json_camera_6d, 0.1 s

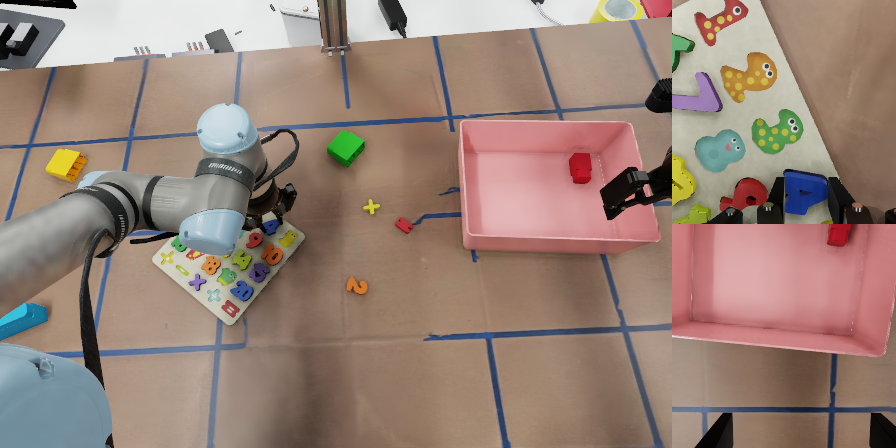R 414 -16 589, 6 41 91, 100 -6 -4, 87. L -131 -2 871, 6 40 91, 88 -46 15, 32. Camera 808, -6 -41 -91
{"right": {"position": [0.414, -0.016, 0.589], "rotation": [-0.036, -0.911, 0.411, 0.997, -0.060, -0.043], "gripper": 0.087}, "left": {"position": [-0.131, -0.002, 0.871], "rotation": [-0.478, -0.792, 0.380, 0.877, -0.458, 0.147], "gripper": 0.032}}

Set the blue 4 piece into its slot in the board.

{"right": {"position": [0.414, -0.016, 0.589], "rotation": [-0.036, -0.911, 0.411, 0.997, -0.059, -0.043], "gripper": 0.088}, "left": {"position": [-0.131, -0.001, 0.873], "rotation": [-0.479, -0.791, 0.380, 0.876, -0.459, 0.148], "gripper": 0.000}}
